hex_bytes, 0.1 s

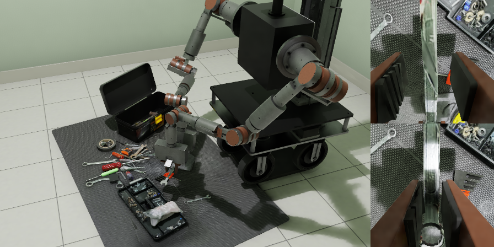R -37 1227 1494, -12 95 -29, -94 -1 35, 13. L -62 1229 1420, 0 100 0, -94 0 34, 36. Camera 1381, 0 56 83, 100 0 0

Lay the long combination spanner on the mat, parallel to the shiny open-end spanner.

800800800800800800FFF800800800800800800FFF
